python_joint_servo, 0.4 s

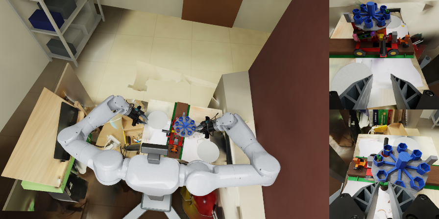R joints 43 -11 -63 -105 47 -1 57, 339 -224 213, 5 65 -75, 100 -3 5, 12. L joints 33 -27 -20 -98 -35 14 -64, 369 109 191, -6 -71 -70, -100 9 0, 28. Camera -155 -47 1355, 48 3 -88, 10 -99 2
right.servo_j([0.749, -0.188, -1.108, -1.832, 0.820, -0.010, 0.994])
right.gripper.move(0.012)
left.servo_j([0.576, -0.478, -0.353, -1.718, -0.604, 0.247, -1.109])
left.gripper.move(0.028)

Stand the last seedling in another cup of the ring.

right.servo_j([0.736, -0.185, -1.106, -1.855, 0.859, 0.010, 0.964])
right.gripper.move(0.008)
